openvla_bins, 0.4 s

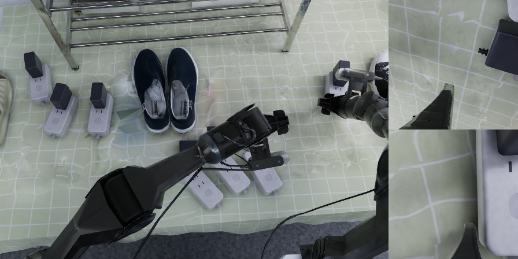R 391 -64 921, 8 -8 99, 98 17 -7, 58. L 155 -4 819, 23 1 97, -95 21 23, 84. Camera 854, 0 -39 -92

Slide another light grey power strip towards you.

128 127 128 127 128 129 124 131 136 116 108 147 77 212
